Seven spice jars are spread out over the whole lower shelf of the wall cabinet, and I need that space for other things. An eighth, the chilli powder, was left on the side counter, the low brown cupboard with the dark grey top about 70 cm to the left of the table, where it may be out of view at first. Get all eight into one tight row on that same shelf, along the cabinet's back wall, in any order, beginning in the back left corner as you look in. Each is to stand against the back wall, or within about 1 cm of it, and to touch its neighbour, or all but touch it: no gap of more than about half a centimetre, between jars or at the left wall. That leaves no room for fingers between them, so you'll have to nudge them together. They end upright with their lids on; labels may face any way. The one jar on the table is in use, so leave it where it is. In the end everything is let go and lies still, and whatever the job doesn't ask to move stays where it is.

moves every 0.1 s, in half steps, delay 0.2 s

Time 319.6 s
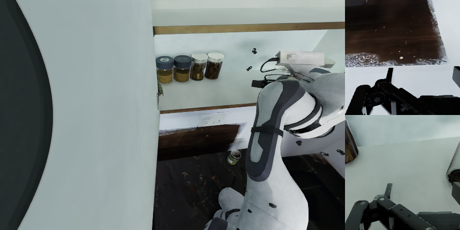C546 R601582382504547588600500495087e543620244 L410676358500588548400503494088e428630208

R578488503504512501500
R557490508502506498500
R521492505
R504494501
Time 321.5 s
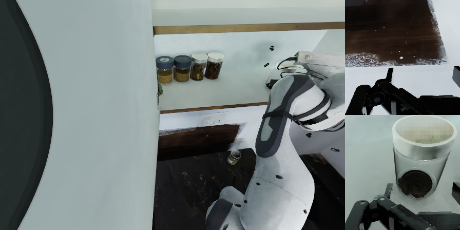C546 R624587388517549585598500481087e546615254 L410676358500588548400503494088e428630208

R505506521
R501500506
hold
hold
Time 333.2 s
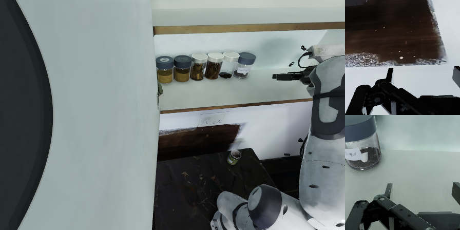C546 R632584401484548586598500518087e575605261 L410676358500588548400503494088e428630208

R618490467502534500500
R618490481502528500500
R616488493502522500500
R589490503502514500500
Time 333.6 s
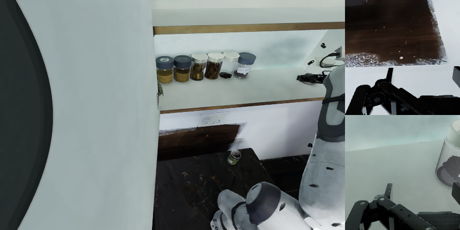C546 R657582392507546588600500492087e574605262 L410676358500588548400503494088e428630208

R562492507500508500500
R523492505
R508494501
hold
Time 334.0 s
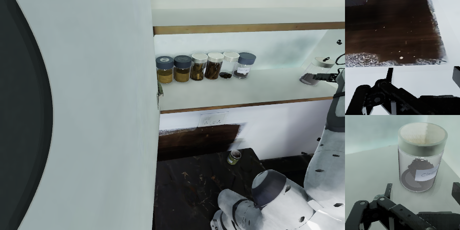C546 R673581392515546588599500483087e579604268 L410676358500588548400503494088e428630208

hold
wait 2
R503518519496500499500
R506538539492500501500
R512544554494502501500
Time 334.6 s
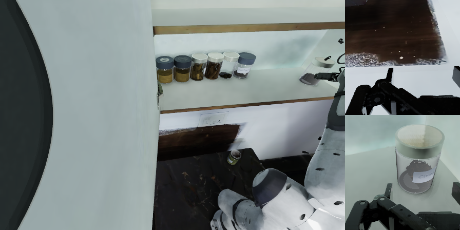C546 R674581392515546587599500483087e580604269 L410676358500588548400503494088e428630208

R514530555496502501500
R510516542
R509510538
R507502523
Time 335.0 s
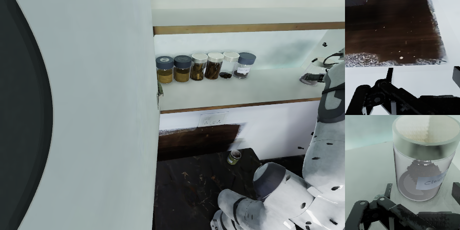C546 R675589402515550585598500483087e583603274 L410676358500588548400503494088e428630208

R501498510
R500496500
hold
hold
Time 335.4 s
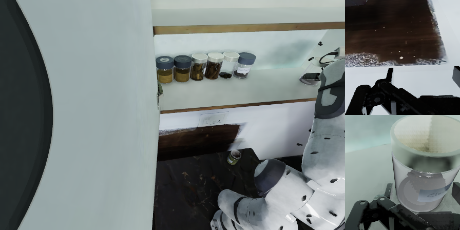C546 R676589406515550585598500483087e585603277 L410676358500588548400503494088e428630208

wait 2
R500500500500500500467
R500500500500500500467
R471496508500488500470
R443492516500478500478
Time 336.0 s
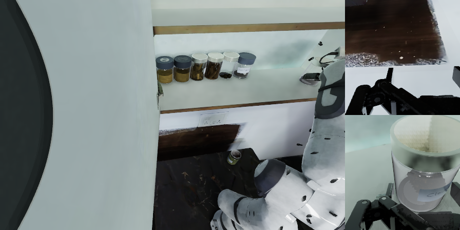C546 R676590406515550585598500483080e585603277 L410676358500588548400503494088e428630208

R412494524500466500478
R405494525502464498478
R397496530502460500490
R399496528502460500490
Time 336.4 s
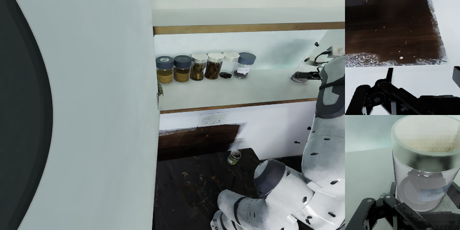C546 R663589410500551586600500500076e585603277 L410676358500588548400503494088e428630208

R401496530502460500490
R403496530502462500490
R400496532500460500490
R401494530500460500490
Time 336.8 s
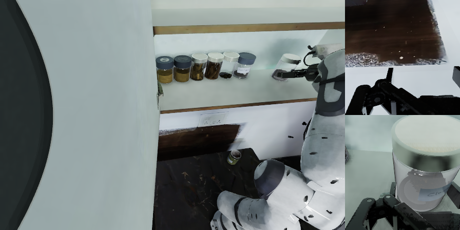C546 R641589416475550583596500529076e586603278 L410676358500588548400503494088e428630208

R413494528500466502490
R424496525502470502490
R448496521502482500490
R471498520502494500490
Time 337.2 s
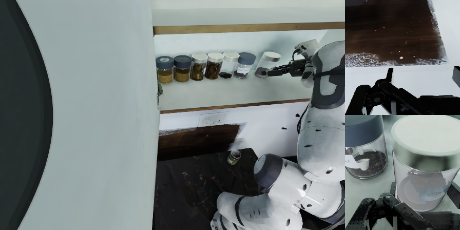C546 R621589422454551573585500553076e588604284 L410676358500588548400503494088e428630208

R483500518
R479502517
R488502510
R497502504
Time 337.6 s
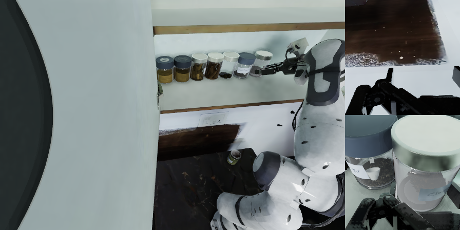C546 R615589425450550571582500558076e589604286 L410676358500588548400503494088e428630208

hold
hold
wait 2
R500502500500500500514
R500502500500500500511
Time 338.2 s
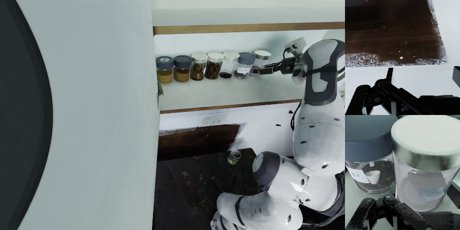C546 R614589426450550571582500558076e589604286 L410676358500588548400503494088e428630208

R500502500500500500511
R500498500500500500505
R513490480 L471502506502492500500
R526486461 L444506512504486501500
